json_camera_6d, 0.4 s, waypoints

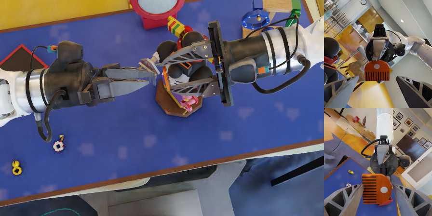R 18 -57 604, -97 20 14, -24 -91 -33, 37. L -34 -51 606, 99 -12 -8, -3 37 -93, 51. Camera 1036, 0 -34 -94
{"right": {"position": [0.018, -0.057, 0.604], "rotation": [-0.056, 0.353, -0.934, -0.237, -0.913, -0.331], "gripper": 0.037}, "left": {"position": [-0.034, -0.051, 0.606], "rotation": [-0.144, -0.922, -0.358, -0.030, 0.366, -0.930], "gripper": 0.051}}

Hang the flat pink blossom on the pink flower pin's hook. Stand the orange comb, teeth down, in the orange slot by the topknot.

{"right": {"position": [0.018, -0.057, 0.604], "rotation": [-0.056, 0.353, -0.934, -0.237, -0.913, -0.331], "gripper": 0.000}, "left": {"position": [-0.003, -0.055, 0.605], "rotation": [-0.173, -0.924, -0.342, -0.029, 0.352, -0.936], "gripper": 0.052}}
